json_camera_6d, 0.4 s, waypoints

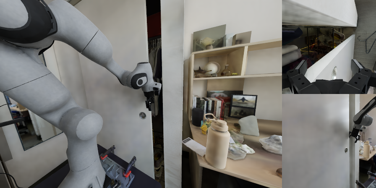R 83 94 648, 21 84 50, -34 54 -77, 85. Camera 494, -7 -98 -17
{"arm": {"position": [0.083, 0.094, 0.648], "rotation": [0.917, 0.006, -0.399, -0.338, 0.544, -0.768], "gripper": 0.085}}

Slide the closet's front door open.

{"arm": {"position": [0.066, 0.097, 0.659], "rotation": [0.912, 0.015, -0.411, -0.351, 0.550, -0.758], "gripper": 0.085}}
